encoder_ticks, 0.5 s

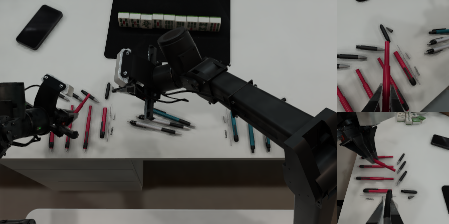R joints 39 114 85 -16 -39 -35, 342 101 145, 5 84 -54, 100 -3 4, 9. L joints 2 75 38 -24 27 24, 297 236 82, 45 -45 -77, -53 -83 18, 10. Camera 0 1 850, 37 0 -93, 0 -100 0
2488,3348,3020,1870,1606,1647,9,2074,2899,2486,1780,2360,2326,10

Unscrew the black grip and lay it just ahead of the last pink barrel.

2552,3422,3057,1988,1716,1776,0,2115,2838,2412,1838,2169,2179,0
